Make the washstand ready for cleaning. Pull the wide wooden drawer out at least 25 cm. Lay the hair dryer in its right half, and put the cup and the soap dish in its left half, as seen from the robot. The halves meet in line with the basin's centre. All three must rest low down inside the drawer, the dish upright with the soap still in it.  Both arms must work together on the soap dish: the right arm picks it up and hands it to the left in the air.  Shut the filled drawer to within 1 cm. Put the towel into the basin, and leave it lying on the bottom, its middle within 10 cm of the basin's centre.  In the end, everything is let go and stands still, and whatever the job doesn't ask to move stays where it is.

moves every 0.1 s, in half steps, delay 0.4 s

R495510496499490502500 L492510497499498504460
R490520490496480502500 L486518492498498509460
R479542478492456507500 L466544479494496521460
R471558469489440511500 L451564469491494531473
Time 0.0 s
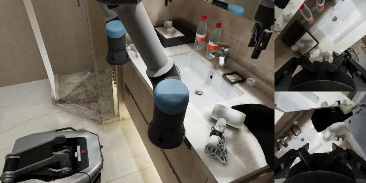C540 R598583406499600501467500406085 L543582557502600500461501408085

R466572463488426516500 L429592455491490547488
R466574463488424516500 L417606448494490556500
R463574463489422517500 L411614435504494564500
R463574463491422518500 L413612432510498569500
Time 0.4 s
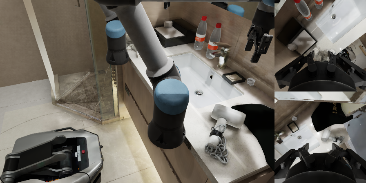C540 R596587403497600497484496401085 L540587554495600498463496407047

R464574462492422519500 L418606423524508570500
R466576463492424519500 L419602419534514570500
R467576464492432519500 L418592410542522556500
R469578465494440518500 L416586406544524542500
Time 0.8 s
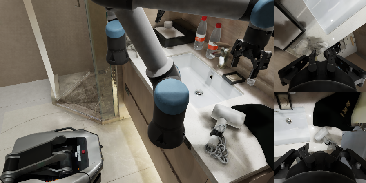C540 R589600396490599486533490406085 L526605544461592495472483406040

R477572472496464512500 L414578402544530519500
R483568476498482506500 L414574402545534507500
R490550487 L414572402542540492500
R492536491 L416572403539542482500
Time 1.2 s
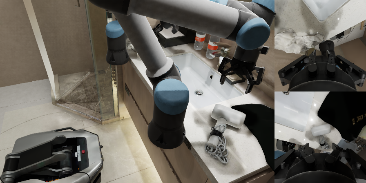C540 R584614390487596476572492431085 L511623529429569518468492405040

R495516496 L417578405532544472500
R495508496 L420582407529544467500
R496504499 L431596413522544462500
R496504499 L442606419518546458500
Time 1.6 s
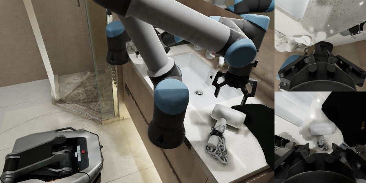C540 R581625386487595473581494441085 L496637510436558550448516416040

R497502500 L459620425510546455500
L470626431506546457500
L485634438500546457500
R497504500 L492638443499546459500
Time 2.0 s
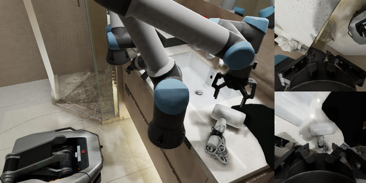C540 R581626386487595473581494441085 L483653493466558574434541437040

R497504500 L499642449496546459500
L504644452495544461500
L512644456492544461500
L516644457491544463500
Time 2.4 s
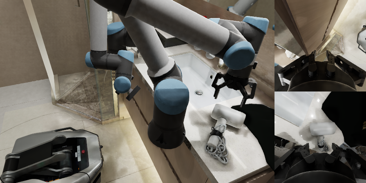C540 R581626386487595473580494441085 L478676479506560580433561458040

L522644462490544464500
L527644465489544466500
L539644472486544469500
L548642477487544472500
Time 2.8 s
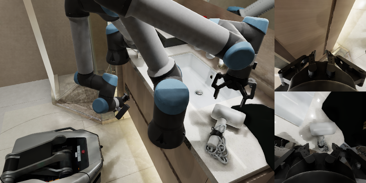C540 R581626386487595473580494441085 L478703470542557570441576474040

L566630491488538476500
L578620500489532479500
L581588513493520487500
L576562519496512492500
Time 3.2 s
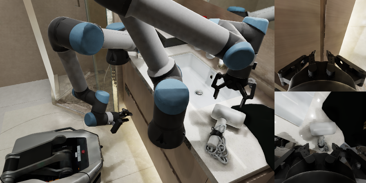C540 R581626386487595473580495441085 L484729463571551549451585482040

L560532521
L551524519
L532512515
L526508513
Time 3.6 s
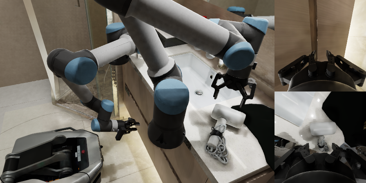C540 R581626386487595473580495441085 L497750463584545532458590484040

L512502507
L509500507
L503498505
L503498505
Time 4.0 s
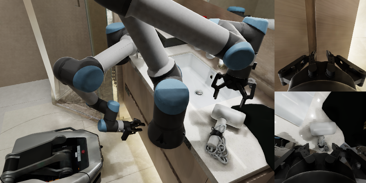C540 R581626386487595473580495441085 L505754465584544531459590484040

L503498505
L503498505
L503498505
L502498504
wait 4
R499512494 L509502505
R499526492500498500500 L517504508
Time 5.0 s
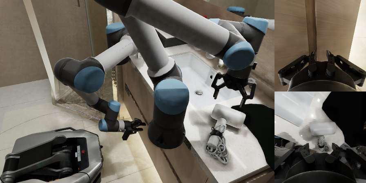C540 R581626386487595473580495441085 L506754466584544531459590485040

R497552485 L524506508
R496570482500496500500 L522508507
R493578477 L521508506
R493574477 L516508505
R493560479 L510508503
R494548485 L507510501
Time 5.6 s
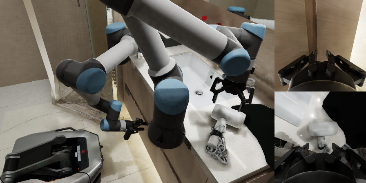C540 R580632384487595473581495442085 L509755467584544531459590485040

R497530490 L504508498
R498520493 L502508497
R501508496 L497504498
R501504496 L494504495
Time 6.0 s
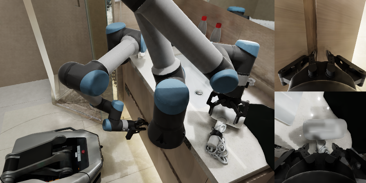C540 R579645381487595473582495443085 L511756468584543531459590485040

L486502492
L480502490
L468502485
L462502480
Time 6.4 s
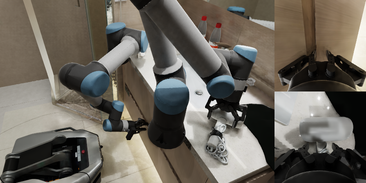C540 R578649380487595473582495443085 L512757468585543531459590485040

L448502475
L441502472
L422502464
L410502460
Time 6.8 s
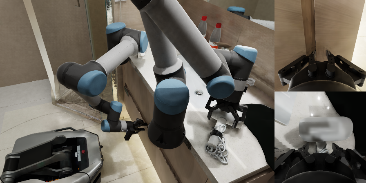C540 R578649379487595473582495443085 L508757468585543531460590486040

L387502453
L377502450
L368500445
L366500444
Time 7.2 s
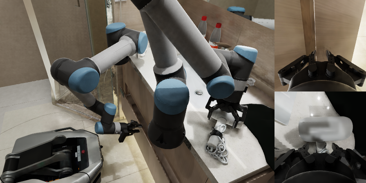C540 R578649379487595473582495443085 L498757464585542532460591486040

L366500444
L367500447
L380500452
L392498456
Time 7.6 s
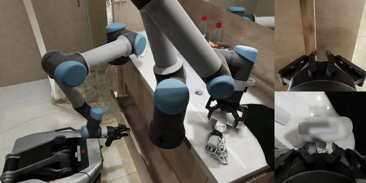C540 R578649379487595473582495443085 L477757456585542532460591486040

L413498465
L423498468
L443498476
L453498479
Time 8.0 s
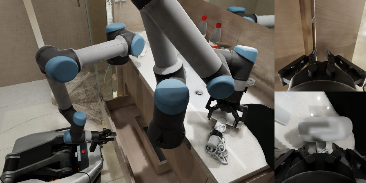C540 R578649379487595473582495443085 L455757448585543532460590486040

L465498486
L471500488
L481500492
L487500495
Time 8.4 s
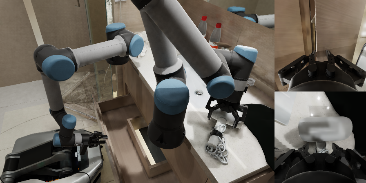C540 R578649379487595473582495443085 L443757443585543531459590485040

L492500497
L496500499
hold
hold
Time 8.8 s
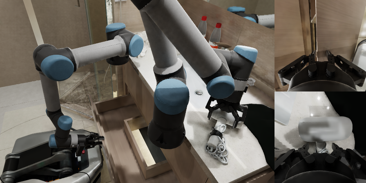C540 R578649379487595473582495443085 L438757441584543531459590485040

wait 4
R500500500500500500460 L498500499500500500540
R500500500500500500460 L498500499500500500540
R500500500500500500460 L498500499500500500540
R500500500500500500460 L498502499500500500530
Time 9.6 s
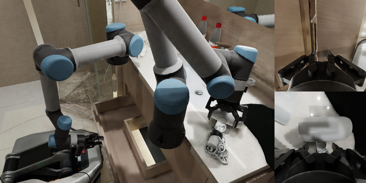C540 R578649379487595473582495443085 L438757441585543531459590485040

R500500500500500500460 L500502500500500500518
R500500500500500500460 L500500500500500500506
R500500500500500500468
R500500500500500500467
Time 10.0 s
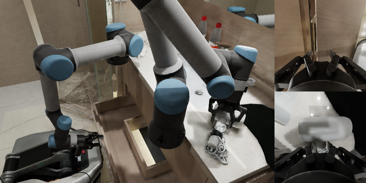C540 R578649379487595473582495443048 L437757441584543531459590485073

R500500500500500500467
hold
hold
hold
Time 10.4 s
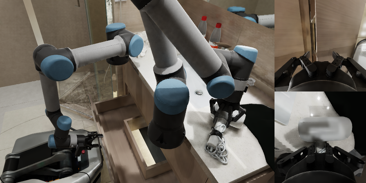C540 R578649379487595473582495443033 L437757441584544531459590485085

hold
L496488499
L491476495
L487440495
L487412495
L496374505500494503500
L509356515503486505500
L528348529504476508500
